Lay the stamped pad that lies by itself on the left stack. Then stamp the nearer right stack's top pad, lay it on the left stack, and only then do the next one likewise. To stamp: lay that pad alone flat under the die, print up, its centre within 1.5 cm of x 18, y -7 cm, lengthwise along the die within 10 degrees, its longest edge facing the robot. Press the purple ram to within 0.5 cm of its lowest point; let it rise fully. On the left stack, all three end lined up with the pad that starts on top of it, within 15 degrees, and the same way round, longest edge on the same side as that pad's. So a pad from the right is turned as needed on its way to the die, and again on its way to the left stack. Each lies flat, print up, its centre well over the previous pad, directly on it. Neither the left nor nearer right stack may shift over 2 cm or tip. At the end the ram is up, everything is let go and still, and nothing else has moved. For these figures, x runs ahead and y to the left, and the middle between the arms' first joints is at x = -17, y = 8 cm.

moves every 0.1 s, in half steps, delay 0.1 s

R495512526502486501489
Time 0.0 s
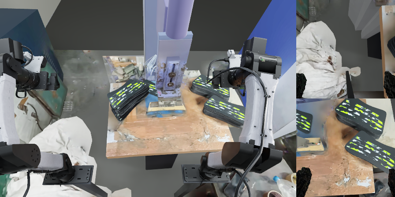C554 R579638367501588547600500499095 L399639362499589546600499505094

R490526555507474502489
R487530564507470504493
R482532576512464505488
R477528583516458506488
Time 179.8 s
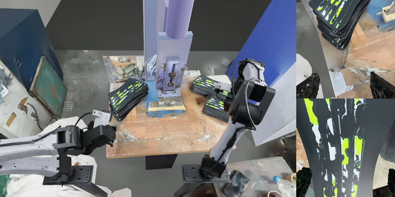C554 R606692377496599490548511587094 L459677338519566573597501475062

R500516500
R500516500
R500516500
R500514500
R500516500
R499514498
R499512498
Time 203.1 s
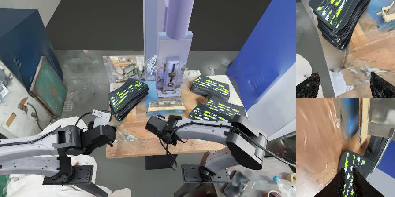C554 R543690354538565566514426566013 L459676338518566573597501475062

R551500482454498523507
R541500482460498521500
R539494483459496524508
R537492485456492529508
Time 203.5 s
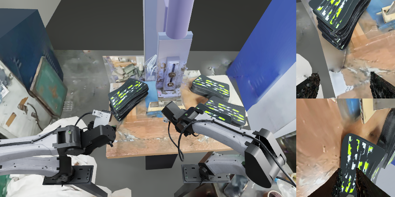C554 R554690353536578551523439576023 L459676338518566573597501475062

R525486491466494528500
R519474503472492533507
R518472512470488535507
R525470516474494534500
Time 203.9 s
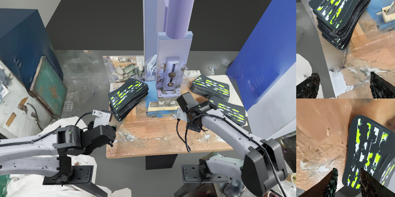C554 R565689353531589534535456583033 L459676338518566573597501475062

R525470524474490534508
R521474530472486535508
R532472539473490537500
R510476530483488530500
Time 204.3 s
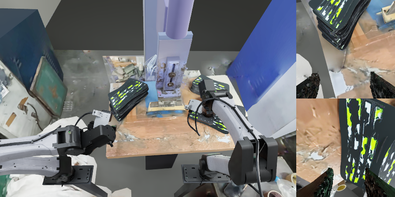C554 R577686357524596518544473585041 L459676338518566573597501475062

R507476531484486531508
R512472534481490534508
R527470544479496535500
R526472543475500536507
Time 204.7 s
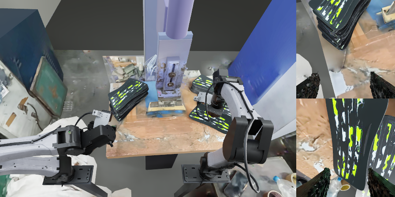C554 R586684364515599506548487587048 L459676338518566573597501475062

R513474532468500542507
R495494520466500543505
R478514504466498541500
R463512487474496534500
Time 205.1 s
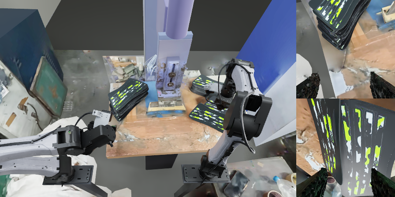C554 R592685370505600492552505586055 L459676338518566573597501475062

R461510488481496530500
R465504493489498526500
R470506498490500525500
R471502502494500522500
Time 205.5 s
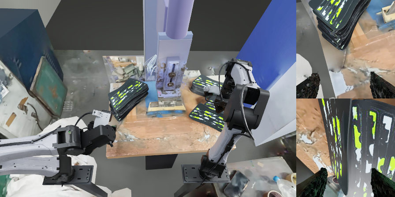C554 R591690368497598479550519585055 L459676338518566573597501475062

R471500502496500522500
R472498504497500519500
R472500504495500520500
R472500504497502519500
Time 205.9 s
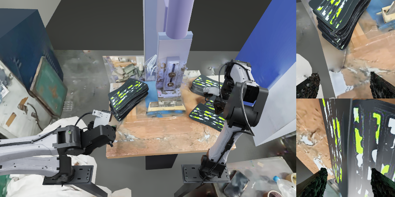C554 R591692367496597476549523584055 L459676338518566573597501475062

R471500502495502520500
R471498500494502522500
R473496499496502522500
R473494499495502520500
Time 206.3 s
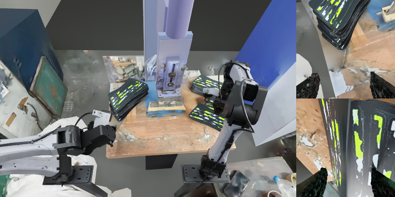C554 R591693367494596474549526583055 L459676338518566573597501475062

R473494499497502519500
R473494501497502518500
R473494501497502518500
R473494499497502518500
R473494499499502517500
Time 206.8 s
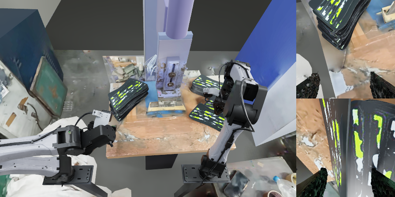C554 R591693367493596473549527583055 L459676338518566573597501475062

R473494499499502517500
R473494501499502517500
R473494501499502517500
R473494499499502517500
R473494499499502517500
R473494499499502517500
R473494501499502517500
R473494499499502517500
R473494501499502517500
R473494501499500517500
R473494501499500517500
R473494501499500517500
R473494501499502517500
R473494499499502517500
R473494501499502517500
R473494501498502515500
R473494501498500515500
R473494499500500515500
R469494500500500515488
R465492501500500515488
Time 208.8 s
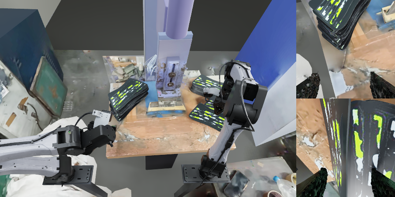C554 R591693368492596473549527583053 L459676338518566573597501475062

R463496496500502515480
R466498491500502515486
R468498490497502513492
R469496494499502513500
